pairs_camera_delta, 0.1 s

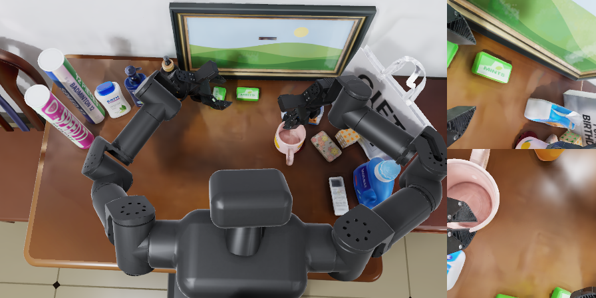R 215 -89 1335, -34 37 86, -27 -92 29, 9. L 14 -197 1375, 71 3 71, 25 92 -29, 83. Camera 1352, 0 -29 -96

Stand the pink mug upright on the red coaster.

R: position x=+17 y=-5 z=+1 rotation rx=+0.5 ry=-2.5 rz=-6.4 grip=-9 | L: position x=+12 y=-23 z=+15 rotation rx=-0.4 ry=-1.3 rz=+6.0 grip=-7
